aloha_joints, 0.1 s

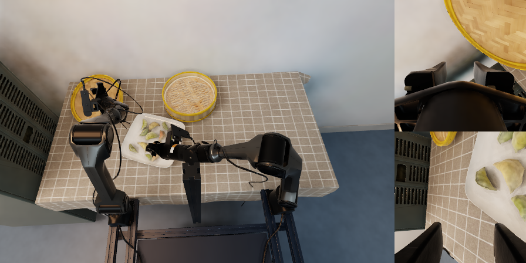R joints 68 109 -64 41 -8 35, 199 175 142, 37 74 -55, 5 -61 -79, 36. L joints -1 108 -58 -72 -47 -20, 462 431 167, 66 68 -32, -53 13 -84, 42. Camera -167 14 936, 48 -2 -88, -6 -100 -1
[-0.021, 1.886, -1.007, -1.252, -0.820, -0.349, 0.42, 1.181, 1.907, -1.118, 0.710, -0.139, 0.606, 0.36]

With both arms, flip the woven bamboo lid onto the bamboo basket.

[-0.142, 1.952, -1.079, -1.383, -0.867, -0.751, 0.41, 1.202, 1.806, -0.909, 0.847, -0.420, 0.766, 0.43]
